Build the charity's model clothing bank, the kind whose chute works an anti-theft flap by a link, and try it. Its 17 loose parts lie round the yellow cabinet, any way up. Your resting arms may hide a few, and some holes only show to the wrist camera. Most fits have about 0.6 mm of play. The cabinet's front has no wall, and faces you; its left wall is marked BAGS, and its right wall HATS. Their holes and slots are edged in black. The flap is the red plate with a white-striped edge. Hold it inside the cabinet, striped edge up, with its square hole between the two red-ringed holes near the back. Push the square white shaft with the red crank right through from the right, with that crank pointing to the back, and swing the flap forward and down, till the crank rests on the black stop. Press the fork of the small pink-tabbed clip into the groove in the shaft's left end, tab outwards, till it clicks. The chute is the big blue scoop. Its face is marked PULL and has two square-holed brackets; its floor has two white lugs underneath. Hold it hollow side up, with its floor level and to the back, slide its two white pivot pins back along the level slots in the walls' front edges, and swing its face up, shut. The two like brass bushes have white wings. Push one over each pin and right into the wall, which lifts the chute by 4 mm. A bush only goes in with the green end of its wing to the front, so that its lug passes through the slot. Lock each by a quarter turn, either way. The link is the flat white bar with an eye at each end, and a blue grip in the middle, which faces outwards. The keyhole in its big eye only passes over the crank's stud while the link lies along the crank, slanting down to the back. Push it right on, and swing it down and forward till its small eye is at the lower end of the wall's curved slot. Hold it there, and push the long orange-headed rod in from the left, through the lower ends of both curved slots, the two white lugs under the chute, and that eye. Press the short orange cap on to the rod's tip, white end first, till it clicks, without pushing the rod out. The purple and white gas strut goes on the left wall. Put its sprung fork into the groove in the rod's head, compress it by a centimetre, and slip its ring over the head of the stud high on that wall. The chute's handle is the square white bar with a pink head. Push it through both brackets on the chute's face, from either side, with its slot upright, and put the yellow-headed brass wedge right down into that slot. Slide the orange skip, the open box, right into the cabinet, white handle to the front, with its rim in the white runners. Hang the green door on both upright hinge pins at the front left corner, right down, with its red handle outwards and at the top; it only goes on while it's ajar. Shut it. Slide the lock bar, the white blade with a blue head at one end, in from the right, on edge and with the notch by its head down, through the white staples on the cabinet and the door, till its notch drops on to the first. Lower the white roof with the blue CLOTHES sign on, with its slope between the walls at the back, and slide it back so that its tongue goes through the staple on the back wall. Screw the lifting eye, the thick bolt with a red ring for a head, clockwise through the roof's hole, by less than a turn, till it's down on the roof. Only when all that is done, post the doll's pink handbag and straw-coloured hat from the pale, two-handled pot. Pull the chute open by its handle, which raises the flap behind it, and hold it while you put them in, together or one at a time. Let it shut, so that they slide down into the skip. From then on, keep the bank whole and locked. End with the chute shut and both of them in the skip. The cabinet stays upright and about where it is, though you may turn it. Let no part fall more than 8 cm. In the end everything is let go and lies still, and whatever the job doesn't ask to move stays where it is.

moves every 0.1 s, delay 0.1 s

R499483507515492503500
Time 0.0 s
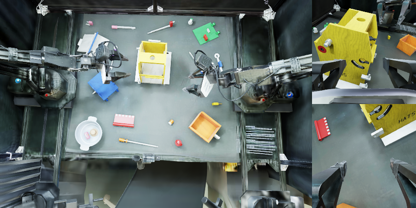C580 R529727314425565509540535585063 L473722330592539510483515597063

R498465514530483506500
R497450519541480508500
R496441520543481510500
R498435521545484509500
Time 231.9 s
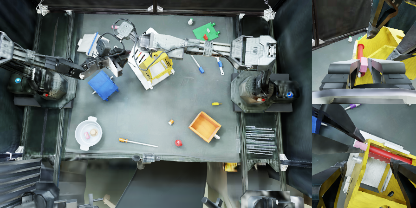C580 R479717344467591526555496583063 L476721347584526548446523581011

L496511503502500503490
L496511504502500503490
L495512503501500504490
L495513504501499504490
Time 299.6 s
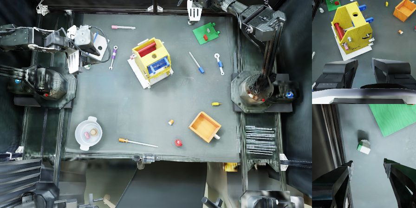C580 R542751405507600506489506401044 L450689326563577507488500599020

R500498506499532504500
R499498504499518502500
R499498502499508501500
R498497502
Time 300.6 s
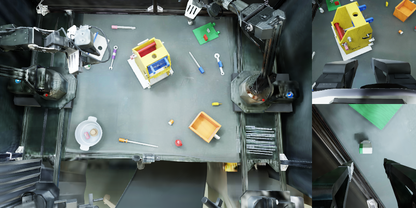C580 R543751406505600501455503411044 L450689326563577507488500599020

hold
hold
R502508501
R503515500
R505520500499501501500
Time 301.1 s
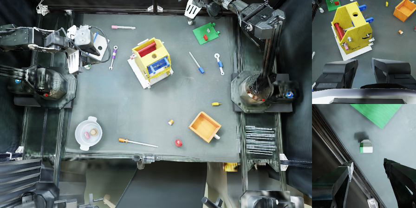C580 R542752407504600502454504411044 L450689326563577507488500599020

R505516497
R505514497
R504513497
R503514496
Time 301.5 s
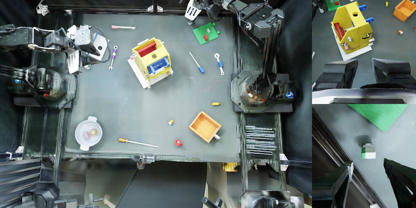C580 R543756407503600502453503412044 L450689326563577507488500599020

R503513496
R503512497
R504511498
R504511498
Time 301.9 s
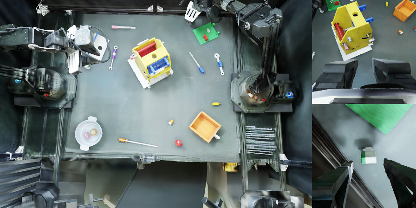C580 R543760407503600502453503412044 L450689326563577507488500599020

R503508496
R503505497
R503504496
R503504496
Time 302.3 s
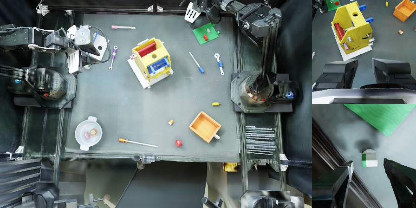C580 R543761407503600501453503412044 L450689326563577507488500599020

R503505496
R502504497
R502503497
R503503497
R502502498
R503503497
R503503497
R503503497
R502503497
R503503497
R502503498
R502502499
R502502498
R502502498
R501502498
R501502498
R501501499
R501501498
R501502499
R501502498
R501502499
R501501499499500500460
R500501500499500500460
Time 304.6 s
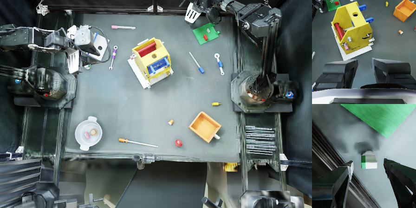C580 R544762407503600501453502412036 L450689326563577507488500599020

R500501500500500500472
R500501500500500500479
R500500501500499500479
R500501500500500500479
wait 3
R500495500 L511507503499501509480
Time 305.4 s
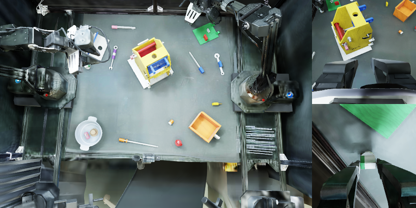C580 R544762407503600501453502412023 L450689326563577507488500599020

R499489500 L523514506498502517480
R499480502 L539521510498502523492
R497470503502500501490 L550521513497503525500
R494467507508496502490 L555522515497503525500
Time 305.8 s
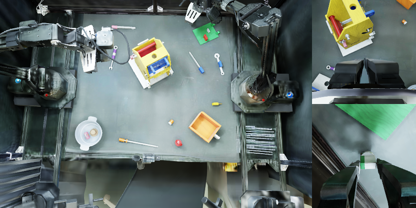C580 R544760406504600499453501412023 L459695327545589504491500600000

R492468510513493503490 L556521517497502523500
R488475513520487504490 L554520515497503523500
R483483511525480504490 L552518515497503523500
R477485508527475505490 L541514512497503521500
